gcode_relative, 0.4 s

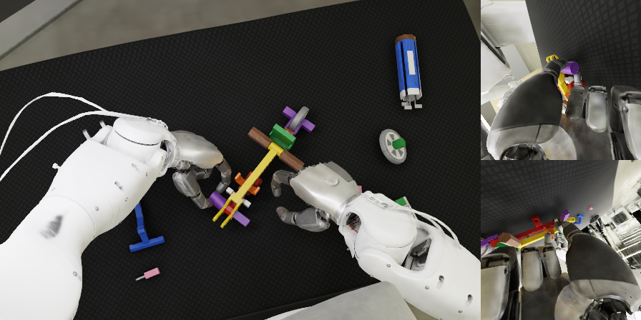R 363 -42 91, 8 49 -87, -100 7 -5, 19, tips -41 -83 194, -39 -109 195, -20 -77 100, 0 -78 94, 18 -84 82. L 410 74 50, -59 -7 -81, 63 -67 -40, 28, tips -44 78 194, -42 114 194, -22 77 101, -3 78 96, 16 84 85. Camera 239 62 940, 25 -6 -97, -24 -97 0

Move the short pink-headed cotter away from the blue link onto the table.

T1 G91 G1 X0.0 Y0.0 Z0.0 A0.0 B0.0 C0.0 S20.6
T2 G91 G1 X12.5 Y2.4 Z18.4 A0.0 B0.0 C0.0 S29.0
